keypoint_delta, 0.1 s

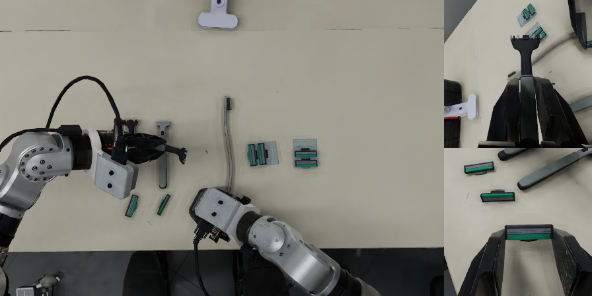R -40 820 60, -71 60 37, 47 1 88, 38. L -100 716 137, 85 51 14, -23 60 -76, 13. Camera 852, 0 98 19, 100 0 0

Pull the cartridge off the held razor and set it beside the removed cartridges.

R498522495516499532480498465 L516466502497501512498510481
